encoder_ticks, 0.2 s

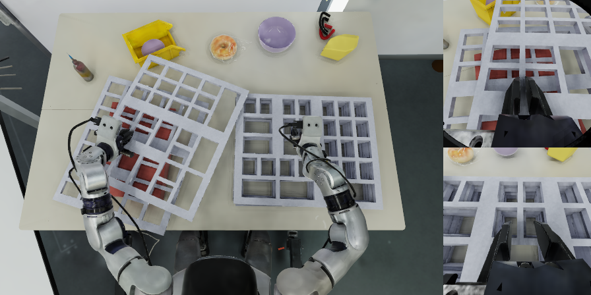R joints -56 -61 35 10 89 42 -28, 422 -228 91, 78 0 -63, 0 -100 0, 35. L joints -50 55 0 18 -13 64 -52, 398 281 115, 69 -30 -66, -38 -93 2, 8. Camera 149 2 880, 26 1 -97, 1 -100 -1
1409,1359,2444,2166,3066,2529,1724,35,1480,2678,2052,2248,1898,2777,1460,8

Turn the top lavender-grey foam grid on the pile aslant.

1421,1367,2452,2170,3048,2513,1734,35,1528,2739,2106,2279,1885,2714,1414,0
